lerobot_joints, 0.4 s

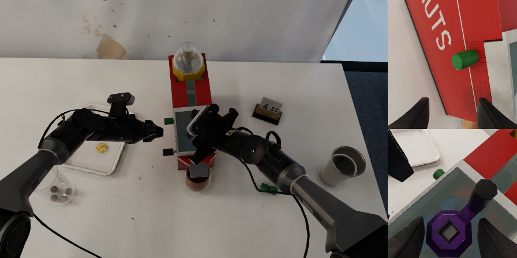R joints 25 94 -62 48 16 -67, 379 -29 192, 57 55 -61, 77 -62 17, 48. L joints -15 98 -67 -52 40 29, 389 93 155, 37 -58 -73, -26 -82 52, 45. Camera -5 -18 854, 50 0 -86, 2 -100 1
{"right_j1.pos": 25.0, "right_j2.pos": 93.8, "right_j3.pos": -62.2, "right_j4.pos": 47.7, "right_j5.pos": 16.3, "right_j6.pos": -67.4, "right_grip.pos": 48, "left_j1.pos": -14.8, "left_j2.pos": 98.5, "left_j3.pos": -66.7, "left_j4.pos": -51.8, "left_j5.pos": 39.8, "left_j6.pos": 29.2, "left_grip.pos": 45}

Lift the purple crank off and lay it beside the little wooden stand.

{"right_j1.pos": 25.0, "right_j2.pos": 93.8, "right_j3.pos": -62.2, "right_j4.pos": 47.7, "right_j5.pos": 16.3, "right_j6.pos": -67.4, "right_grip.pos": 48, "left_j1.pos": -17.6, "left_j2.pos": 91.3, "left_j3.pos": -60.6, "left_j4.pos": -48.1, "left_j5.pos": 37.5, "left_j6.pos": -12.0, "left_grip.pos": 45}
